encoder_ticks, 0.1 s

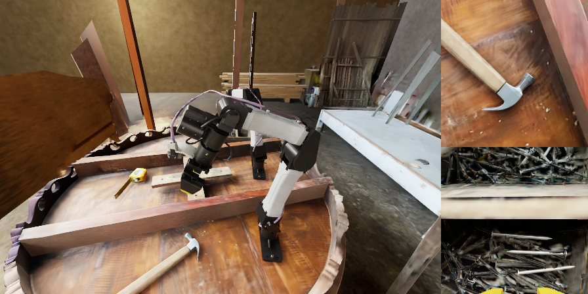R joints -64 112 102 -76 -8 -66, 189 -559 137, 14 2 -99, 4 -100 -1, 15. L joints 13 77 97 -82 5 12, 277 270 305, 48 1 -88, -1 -100 -1, 94. Camera 149 713 663, 7 -87 -48, -100 -8 0
1324,3325,3204,1179,1959,1299,15,2191,2920,3148,1113,2110,2184,94

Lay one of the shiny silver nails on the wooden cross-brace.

1327,3330,3182,1208,1959,1307,50,2191,2920,3148,1113,2110,2184,94
